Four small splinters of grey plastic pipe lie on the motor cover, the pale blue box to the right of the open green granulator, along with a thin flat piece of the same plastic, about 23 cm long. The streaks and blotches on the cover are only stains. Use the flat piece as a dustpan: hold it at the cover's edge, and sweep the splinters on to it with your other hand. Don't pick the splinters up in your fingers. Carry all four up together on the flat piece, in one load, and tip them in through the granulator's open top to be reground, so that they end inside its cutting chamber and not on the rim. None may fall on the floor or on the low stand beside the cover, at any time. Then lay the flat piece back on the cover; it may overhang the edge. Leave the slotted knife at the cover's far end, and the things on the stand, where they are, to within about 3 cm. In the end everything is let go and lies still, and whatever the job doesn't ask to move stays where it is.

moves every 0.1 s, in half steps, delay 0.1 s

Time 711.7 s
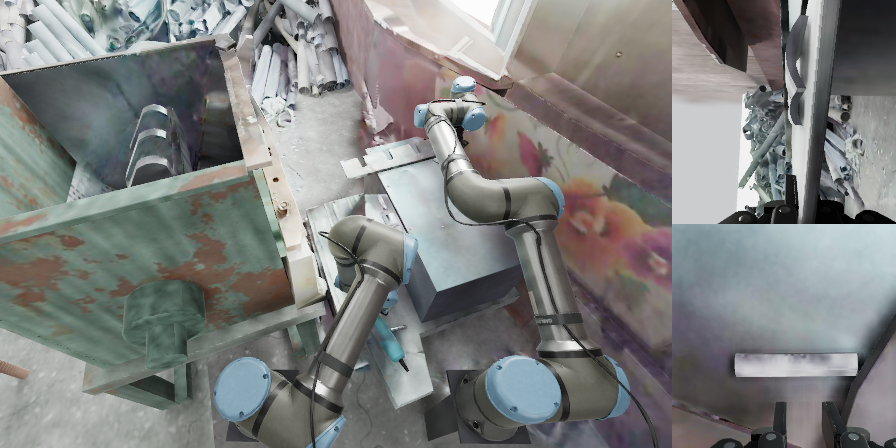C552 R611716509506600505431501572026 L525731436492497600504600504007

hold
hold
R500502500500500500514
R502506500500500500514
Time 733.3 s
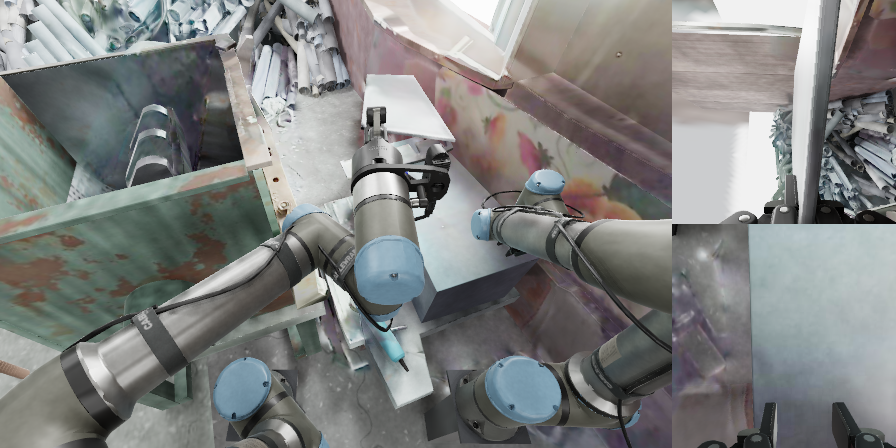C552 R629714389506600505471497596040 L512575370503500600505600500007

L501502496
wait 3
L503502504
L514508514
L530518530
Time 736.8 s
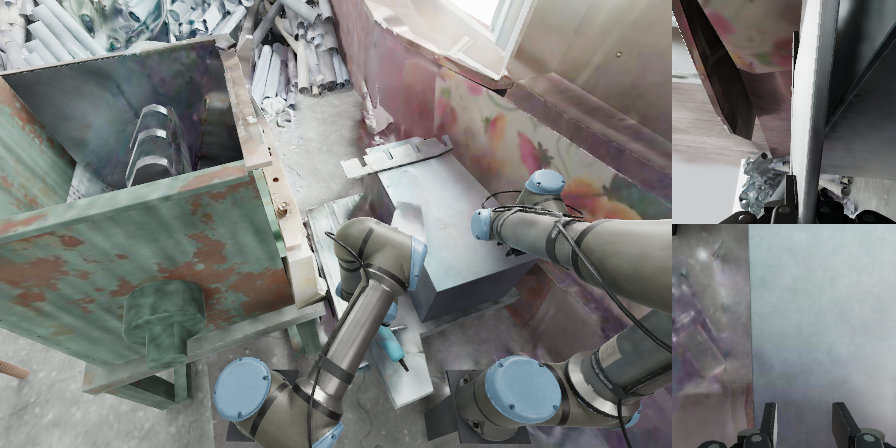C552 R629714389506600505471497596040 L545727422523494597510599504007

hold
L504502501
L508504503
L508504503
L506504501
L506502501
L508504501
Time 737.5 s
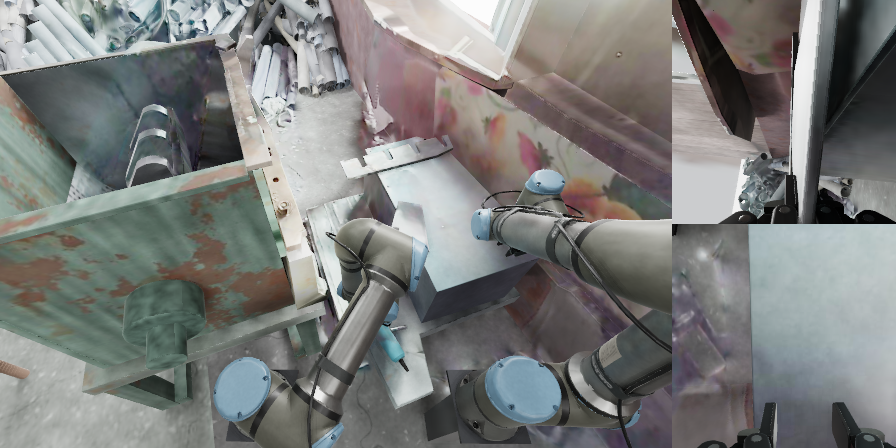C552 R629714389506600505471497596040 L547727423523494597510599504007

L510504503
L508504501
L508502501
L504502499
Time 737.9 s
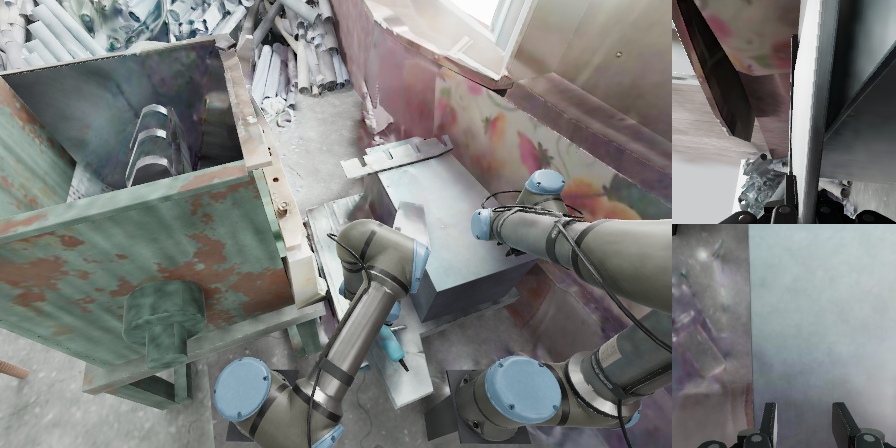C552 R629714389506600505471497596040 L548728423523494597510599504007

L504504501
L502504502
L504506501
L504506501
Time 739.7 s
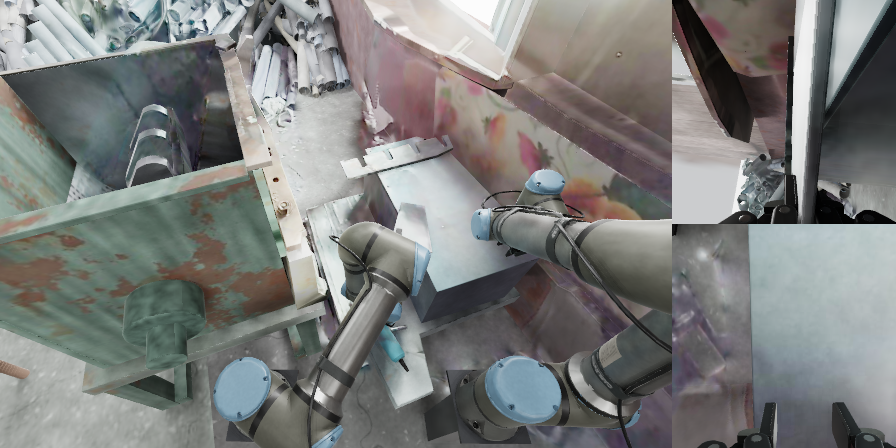C552 R629714389506600505471497596040 L550730423523494597510599504013

L499500496500500500516
hold
hold
hold
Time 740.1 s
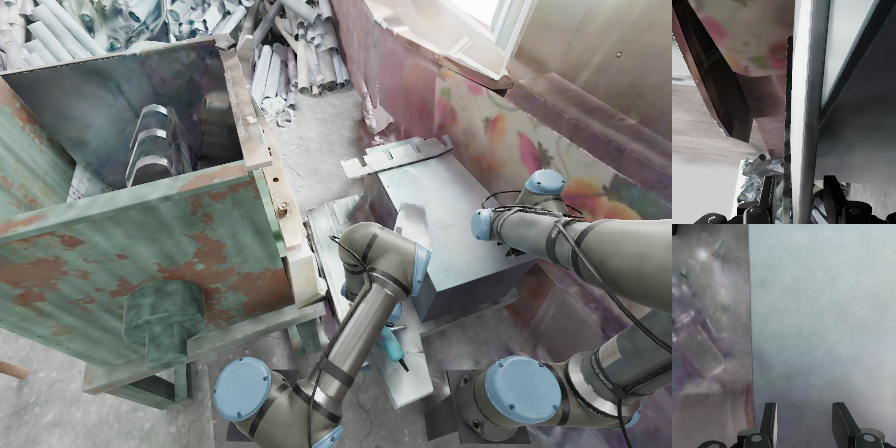C552 R629714389506600505471497596040 L550730423523494597510599504035

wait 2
L493504463
L478508394
L468508367
L478504410
L493502475
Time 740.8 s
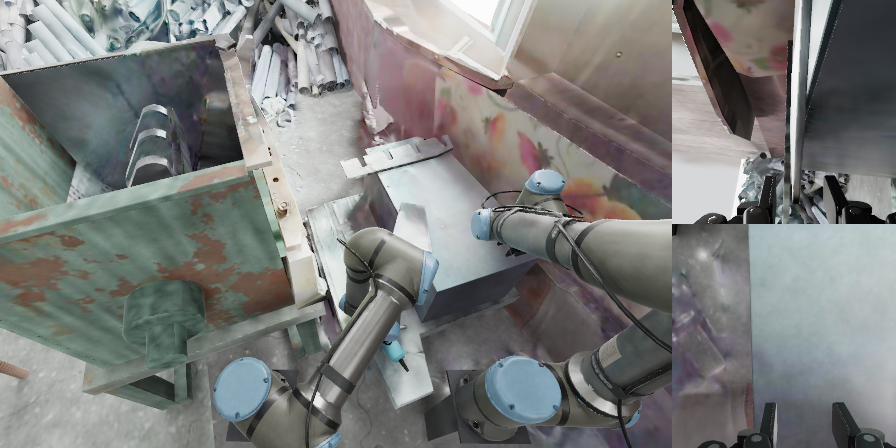C552 R629714389506600505471497596040 L546731407523494597510599504035

hold
hold
hold
hold
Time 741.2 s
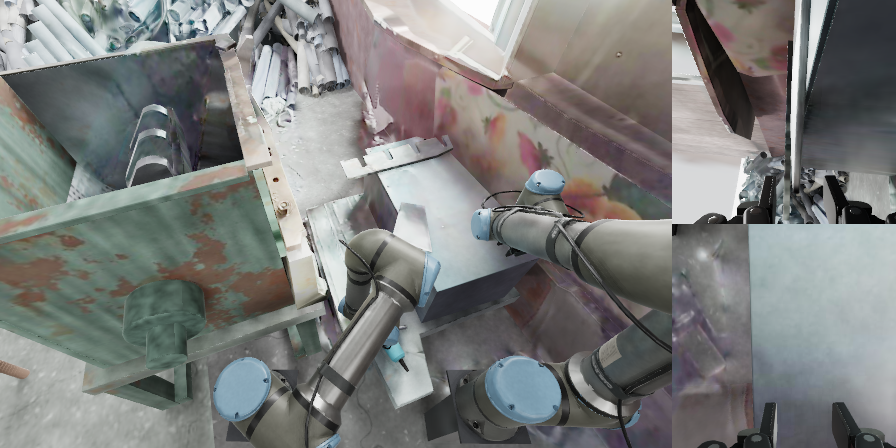C552 R629714389506600505471497596040 L545731405523494597510599504035

hold
hold
hold
hold
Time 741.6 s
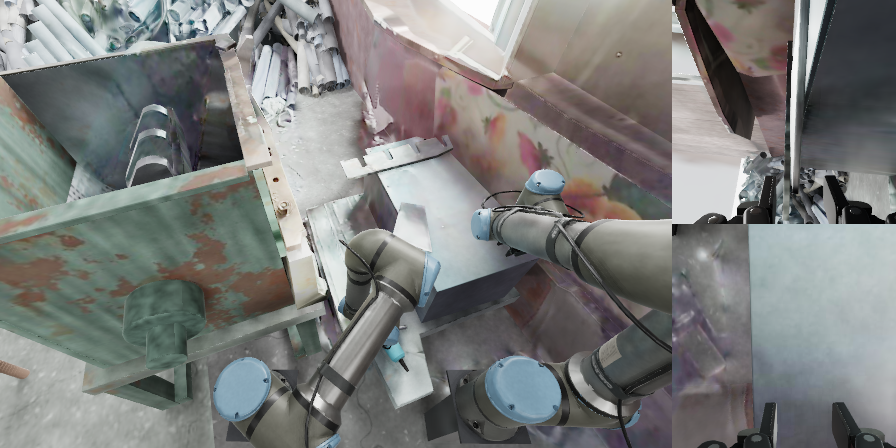C552 R629714389506600505471497596040 L545731405523494597510599504035

hold
hold
hold
hold
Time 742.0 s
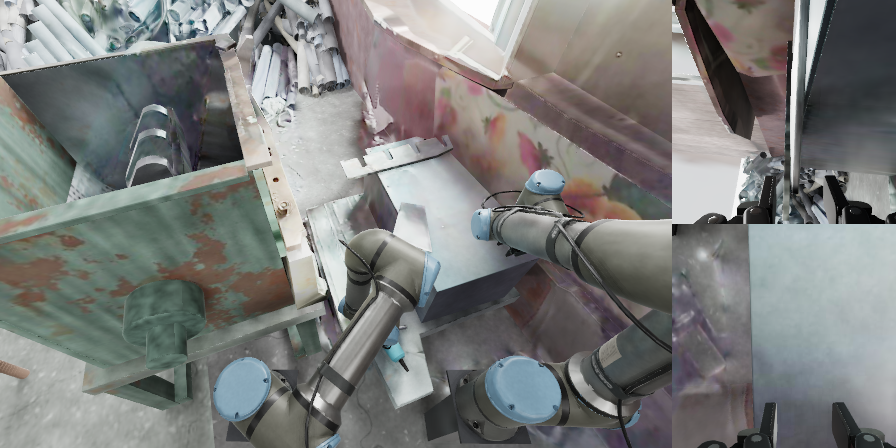C552 R629714389506600505471497596040 L545731405523494597510599504035

done
